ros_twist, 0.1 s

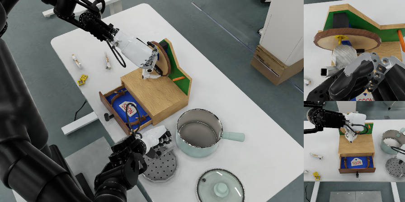R 363 -266 109, 0 0 -100, 71 71 0, 38, tips -68 129 181, -66 181 195, -65 125 143, -84 131 130, -103 137 119. L 507 15 237, 53 16 -83, 3 -99 -17, 25, tips 38 114 195, 41 173 209, 45 124 154, 66 127 145, 87 134 139. Camera 105 -620 998, 32 50 -81, 84 -55 0

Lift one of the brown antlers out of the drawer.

right_twist: {linear: {x: 0.000, y: 0.002, z: -0.073}, angular: {x: 0.00, y: 0.00, z: 0.00}}
right_gripper: {position: 0.044}
right_thumb: {thumb_x: 0.000, thumb_y: 0.000, thumb_z: 0.000}
right_index: {index_x: 0.000, index_y: 0.000, index_z: 0.000}
right_middle: {middle_x: 0.000, middle_y: 0.000, middle_z: 0.000}
right_ring: {ring_x: 0.000, ring_y: 0.000, ring_z: 0.000}
right_little: {little_x: 0.000, little_y: 0.000, little_z: 0.000}
left_twist: {linear: {x: -0.084, y: 0.016, z: -0.024}, angular: {x: -0.05, y: 0.15, z: -0.01}}
left_gripper: {position: 0.032}
left_thumb: {thumb_x: 0.000, thumb_y: 0.000, thumb_z: 0.000}
left_index: {index_x: 0.000, index_y: 0.000, index_z: 0.000}
left_middle: {middle_x: 0.000, middle_y: 0.000, middle_z: 0.000}
left_ring: {ring_x: 0.000, ring_y: 0.000, ring_z: 0.000}
left_little: {little_x: 0.000, little_y: 0.000, little_z: 0.000}
